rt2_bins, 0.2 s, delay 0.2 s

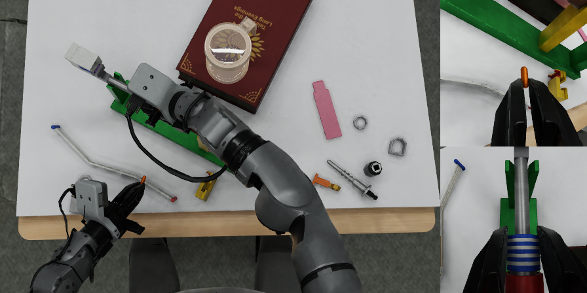R 371 106 117, 36 63 -69, 86 -50 0, 25. L 220 129 75, 70 -53 -47, -28 -81 51, 5. Camera 125 -11 952, 18 -1 -98, -4 -100 0

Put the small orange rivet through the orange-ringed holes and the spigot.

0 128 128 128 128 128 128 255 134 122 131 103 138 124 255
